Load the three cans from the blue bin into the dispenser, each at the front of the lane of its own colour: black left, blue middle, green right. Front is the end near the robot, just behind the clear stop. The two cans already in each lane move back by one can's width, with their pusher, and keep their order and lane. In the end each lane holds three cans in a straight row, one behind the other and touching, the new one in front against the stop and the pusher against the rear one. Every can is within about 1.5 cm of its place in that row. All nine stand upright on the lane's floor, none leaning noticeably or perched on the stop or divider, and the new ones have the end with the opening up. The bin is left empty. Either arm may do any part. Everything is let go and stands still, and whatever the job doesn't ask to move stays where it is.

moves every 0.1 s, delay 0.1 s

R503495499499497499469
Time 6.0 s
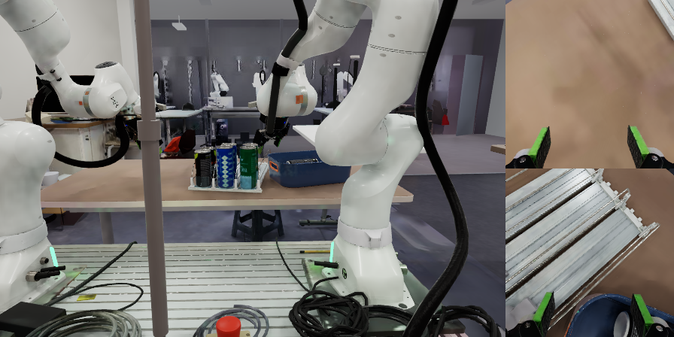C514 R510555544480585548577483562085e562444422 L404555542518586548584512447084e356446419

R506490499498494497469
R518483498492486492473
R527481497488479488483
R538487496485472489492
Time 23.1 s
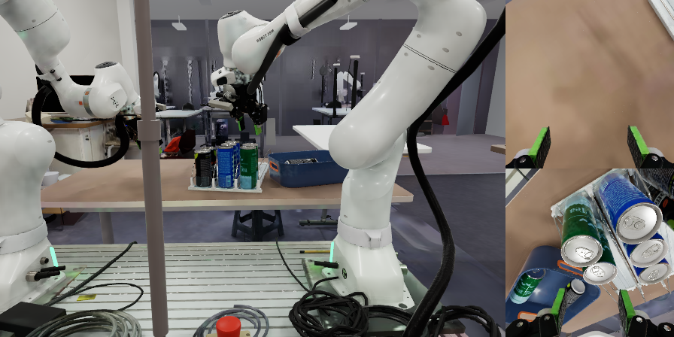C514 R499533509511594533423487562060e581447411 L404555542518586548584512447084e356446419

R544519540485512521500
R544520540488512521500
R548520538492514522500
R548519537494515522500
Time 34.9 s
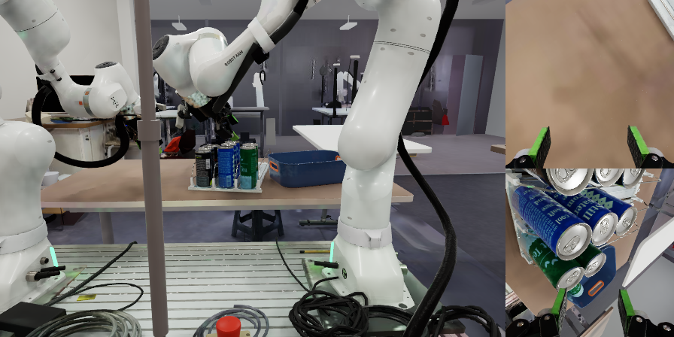C514 R487531500548565559505431573060e560444423 L404555542518586548584512447084e356446419

R546499513509545522500
R548505513510546519500
R548509515511548517500
R547515516512548513500
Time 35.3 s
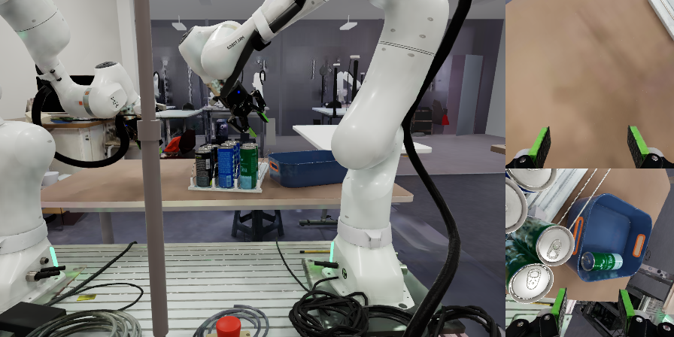C514 R507531507557576532567434534060e563444423 L404555542518586548584512447084e356446419

R546518515512548511500
R546523514513549509500
R546525515514550508500
R546528514514549504500
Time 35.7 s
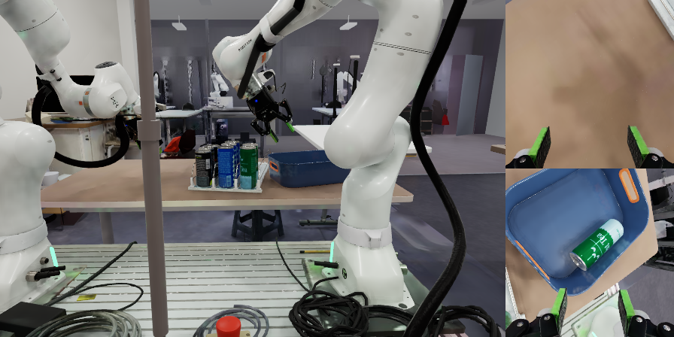C514 R527539513558581503576447463060e562444426 L404555542518586548584512447084e356446419

R544530513514548502500
R537526512512541501500
R532521510510534500500
R520513504507523499500
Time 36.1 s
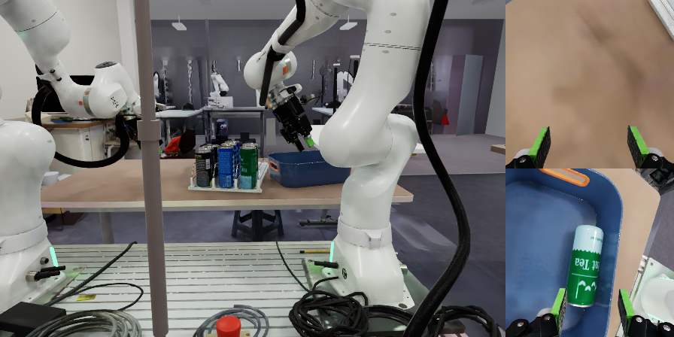C514 R546550519551584482535461415060e561445432 L404555542518586548584512447084e356446419

R511509503504513500500
R503503501502505501500
hold
hold
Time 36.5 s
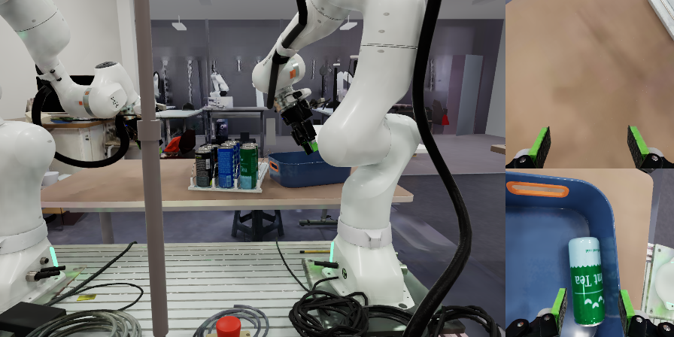C514 R550552521548585478519466408060e561445435 L404555542518586548584512447084e356446419

hold
hold
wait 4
R501510498
R501519497500501500500
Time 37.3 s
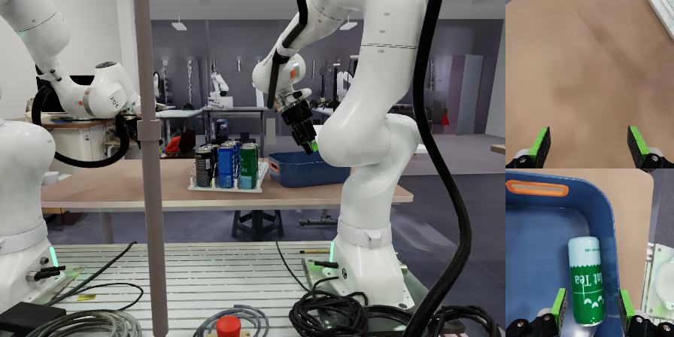C514 R550553520547585478519466408060e561445435 L404555542518586548584512447084e356446419

R501525497
R501523498
R501519499
R502517499
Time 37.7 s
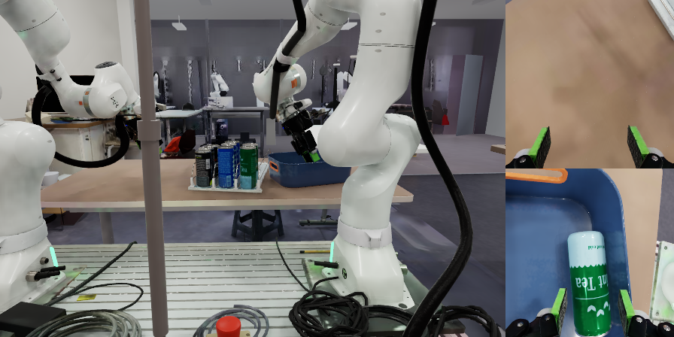C514 R551562519547586478518466408060e559445437 L404555542518586548584512447084e356446419

R501515501
R501514501
R500512503
R500511504
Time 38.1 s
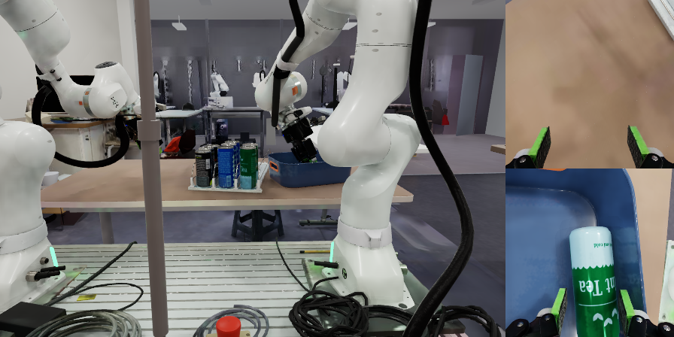C514 R551568519547586478518466408060e558446440 L404555542518586548584512447084e356446419

R500509504
R499509505
R500506503500500499460
R501503501500500499460
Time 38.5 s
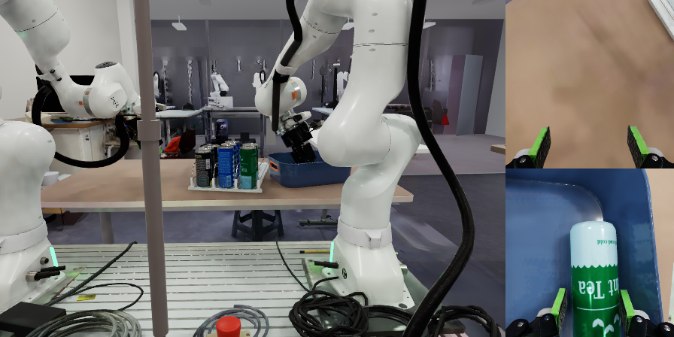C514 R550572519547586478518466408058e557446442 L404555542518586548584512447084e356446419

R501501501501500499460
R501501501501500499460
R501501501500500499460
R501501500500500500460
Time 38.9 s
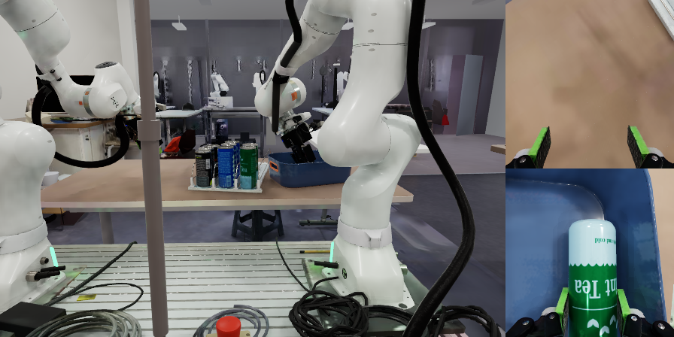C514 R550572520547585478518466408053e557446442 L404555542518586548584512447084e356446419

hold
R500495501
R500488502
R496470501498494500490
R492456499496488500490
R483447490491472500490
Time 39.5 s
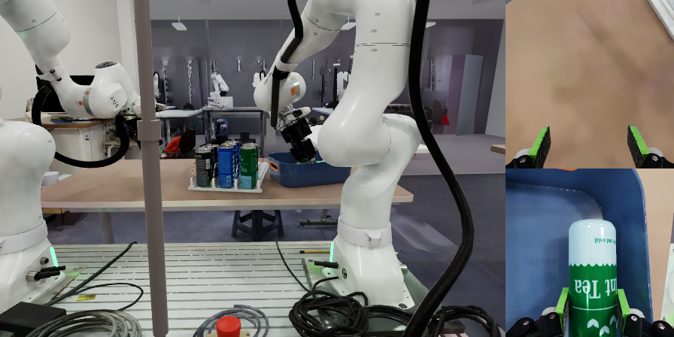C514 R549565520548585479524465410053e558446439 L404555542518586548584512447084e356446419

R478446482487458499490
R475456474484453497490
R478466471481452495490
R481477471479453492490
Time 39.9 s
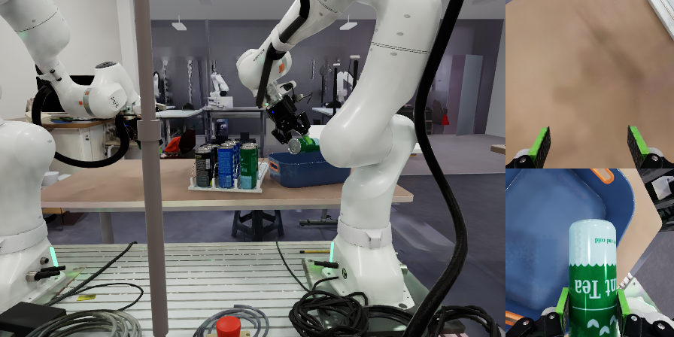C514 R539545512557582495570448450053e564444424 L404555542518586548584512447084e356446419

R482481471479453491490
R483484468478454488490
R485487468477455486490
R485492469476456484490
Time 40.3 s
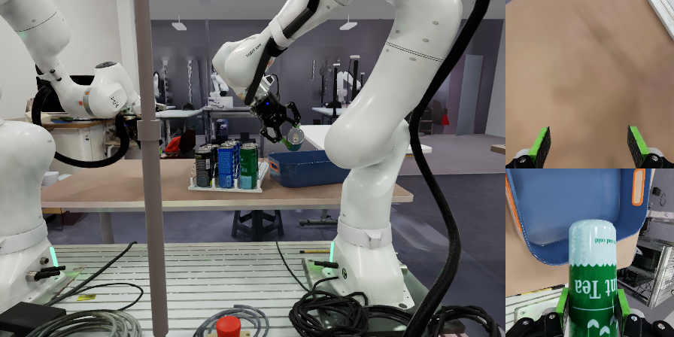C514 R531538498566574513569433525053e570445416 L404555542518586548584512447084e356446419

R485494470476456484490
R485497472477456482490
R483500474478457481490
R478504481480457480490
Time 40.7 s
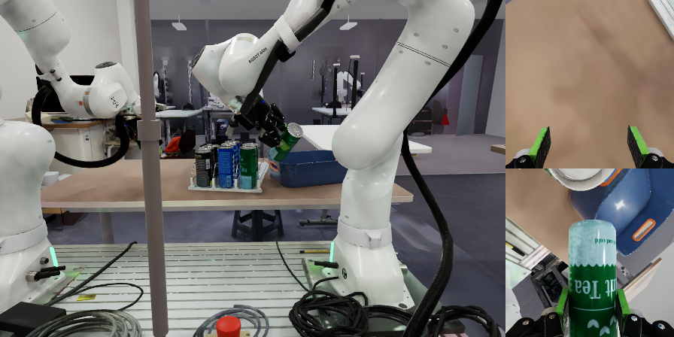C514 R524538485568565534514442580053e575446413 L404555542518586548584512447084e356446419

R474506486483456480490
R468508494487455481490
R466510499491455481490
R462509506496456481490
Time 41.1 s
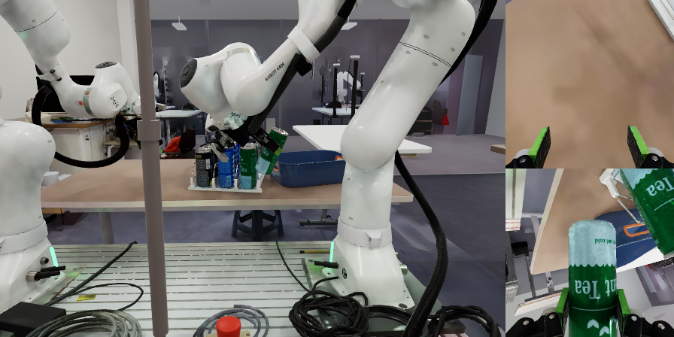C514 R511541479554557562444470577053e577446414 L404555542518586548584512447084e356446419

R460509509500456481490
R464507509503463483490
R470504509505470486490
R479500507505481491490
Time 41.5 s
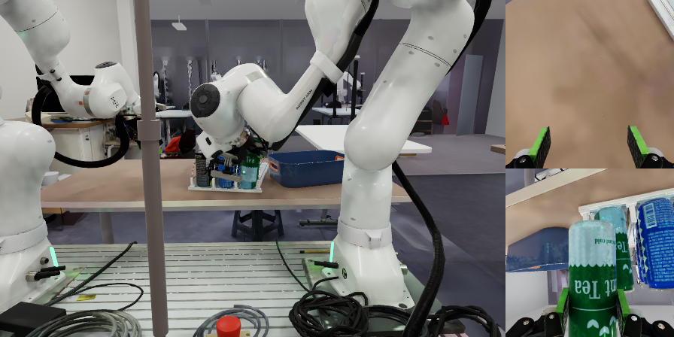C514 R496545482524546586405492531053e578446414 L404555542518586548584512447084e356446419

R485500504503489495490
R493498502502496497490
R496498501
R498497501
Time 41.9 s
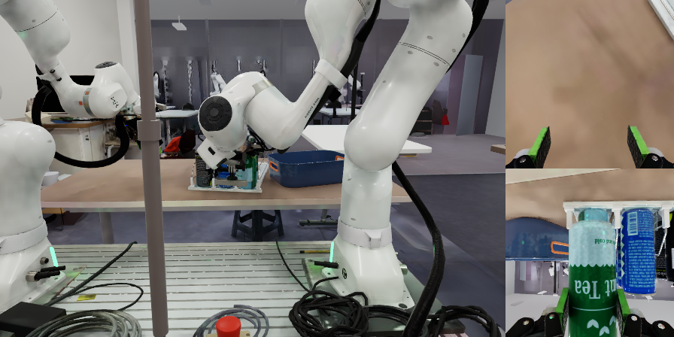C514 R492546484514542590401498516053e578446415 L404555542518586548584512447084e356446419

R499497501
R498497501
R498497501
R498497501
R498497501
R498497501
R499498500
hold
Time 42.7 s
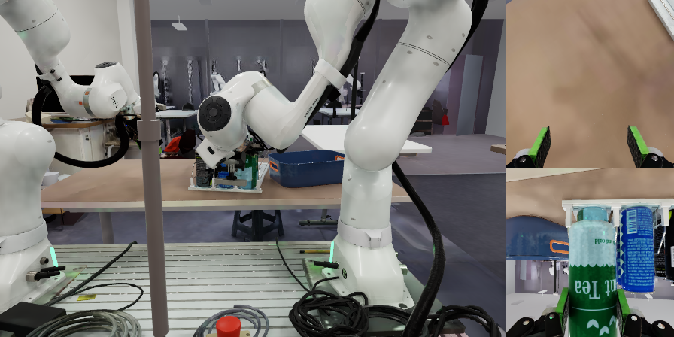C514 R491546484514541590401498516053e577446415 L404555542518586548584512447084e356446419

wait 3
R501499509
R503499517500499500490
R504500528
R505502531
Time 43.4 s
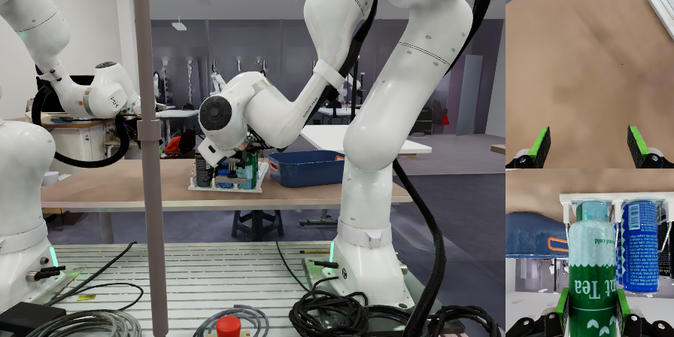C514 R492545488514541590401498516053e577446415 L404555542518586548584512447084e356446419

R506501534
R507500536
R505500530
R504500524
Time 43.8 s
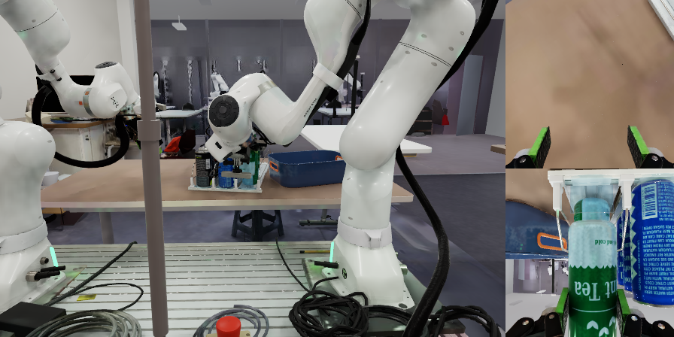C514 R494545501513541590401498516053e577446415 L404555542518586548584512447084e356446419

R502501515
R502501510
R501506504
R501510501
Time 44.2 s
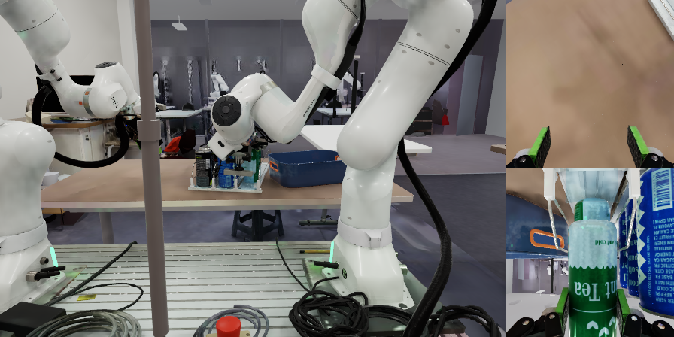C514 R495545506513541590401498515053e575446416 L404555542518586548584512447084e356446419

R501517498
R500519495
R499519493
R499517492
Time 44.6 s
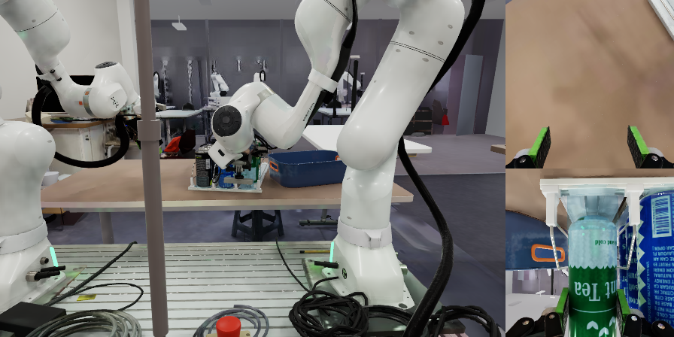C514 R495552505513541590401498515053e570445418 L404555542518586548584512447084e356446419

R499512494
R500509495
R499505497
R499502498
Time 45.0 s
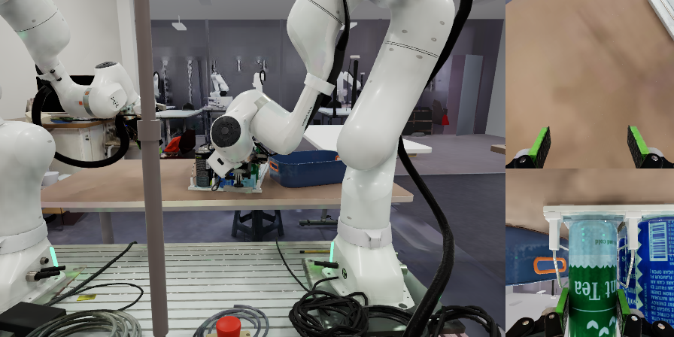C514 R495556503514541590401498516053e566444419 L404555542518586548584512447084e356446419

hold
hold
R500500499499500501514
R500500499499500501507
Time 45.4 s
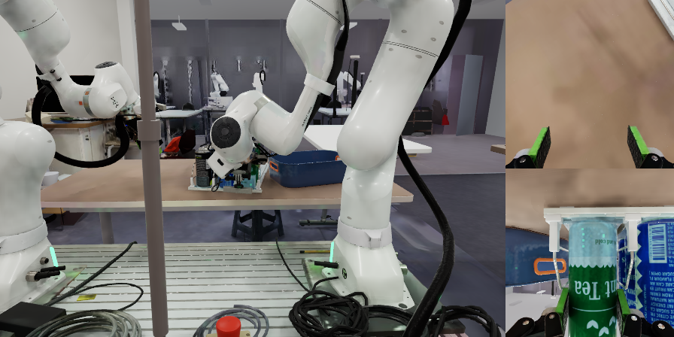C514 R495557503514541590401498516053e566444419 L404555542518586548584512447084e356446419

R499497493499500500507
R499495487
R498488476498500500500
R498483470496500501500
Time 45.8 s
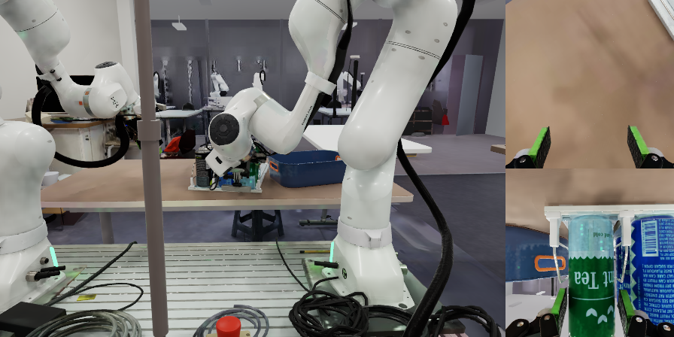C514 R493554499513542590401498515060e569445418 L404555542518586548584512447084e356446419

R498482469493500501500
R499484473491501501500
R500490484492501500500
R500494490494500500500
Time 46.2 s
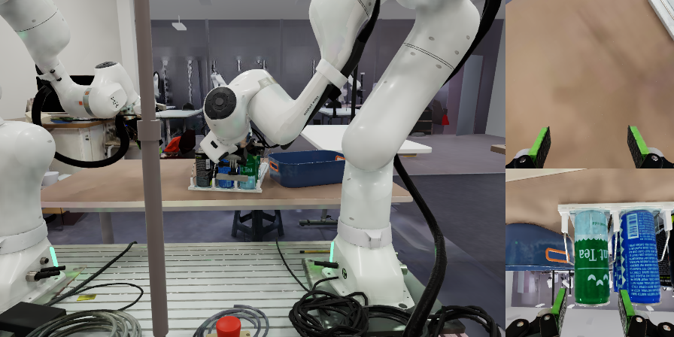C514 R492547488512550586401497516060e581447413 L404555542518586548584512447084e356446419

R502501496496500500500
R501502498
R501502500
R501502499
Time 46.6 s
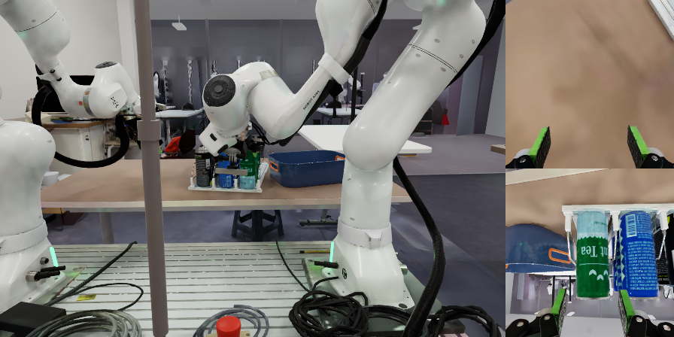C514 R492546487512553584401498516060e584448413 L404555542518586548584512447084e356446419

R500502499
R501502499
R501502499
R501502499
R501502499
R501502499
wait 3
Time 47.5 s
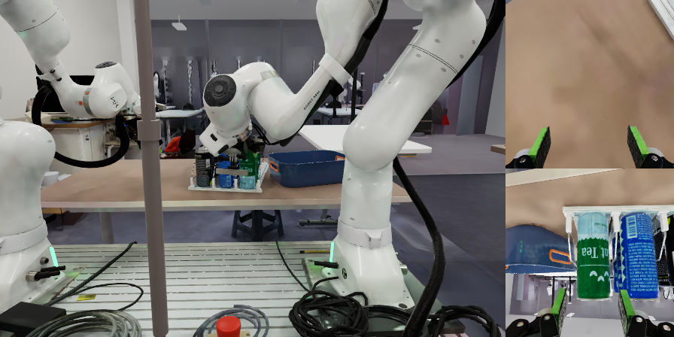C514 R492546486512554583401498516060e584448413 L404555542518586548584512447084e356446419

hold
hold
hold
hold
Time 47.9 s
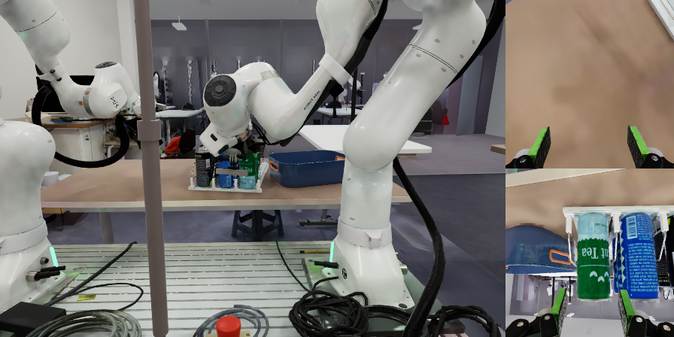C514 R492546486512554583401498516060e584448413 L404555542518586548584512447084e356446419

hold
hold
hold
hold
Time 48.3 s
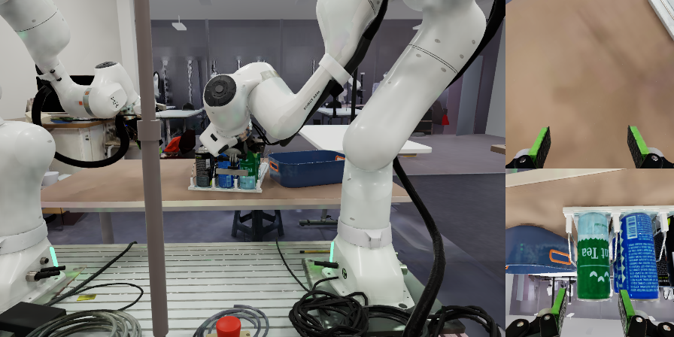C514 R492546486512554583401498516060e584448413 L404555542518586548584512447084e356446419

done
